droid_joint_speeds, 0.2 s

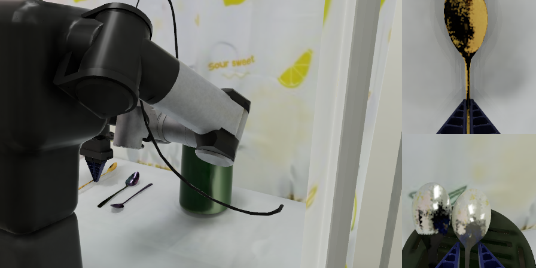R joints -54 -34 73 -112 19 99 7, 489 -126 215, 93 -23 -30, -23 -97 1, 21. L joints -64 36 -62 -43 75 73 70, 437 250 15, -5 0 -100, -1 -100 0, 5. Camera -531 -649 634, 83 44 -34, 47 -88 0

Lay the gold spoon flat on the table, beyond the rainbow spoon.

[0.00, 0.00, 0.00, 0.00, 0.00, 0.00, 0.00, 1.00, -0.04, -0.07, 0.01, 0.19, 0.04, 0.03, 0.07, 0.66]
